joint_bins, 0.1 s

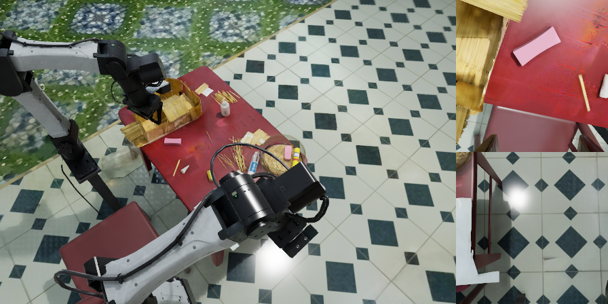R joints -13 77 99 -84 -6 -11, 277 -358 306, 46 -1 -89, -1 -100 0, 98. L joints -30 85 74 -69 3 -47, 252 157 157, 13 -13 -98, 28 -94 16, 46. Camera 46 -456 909, 34 41 -84, 77 -64 0

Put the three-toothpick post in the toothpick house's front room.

128 128 128 128 128 128 255 115 144 133 133 127 107 74
